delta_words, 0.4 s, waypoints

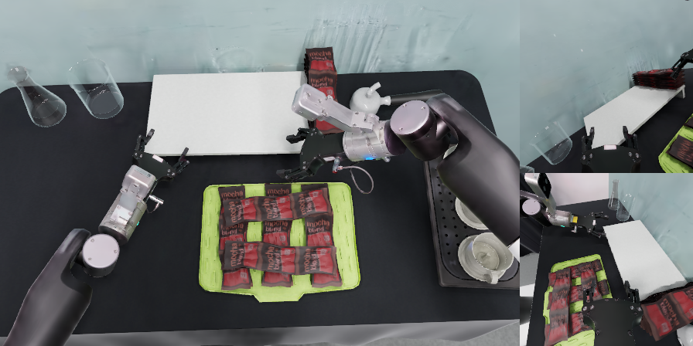R 40 713 381, -73 65 20, 27 0 96, 69. L -207 751 428, 34 12 93, 86 36 -36, 69. Camera 862, -2 90 44, 100 2 0

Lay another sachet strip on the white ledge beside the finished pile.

R left 26 down 67 near 58 ccw 22 tipright 1 open 1
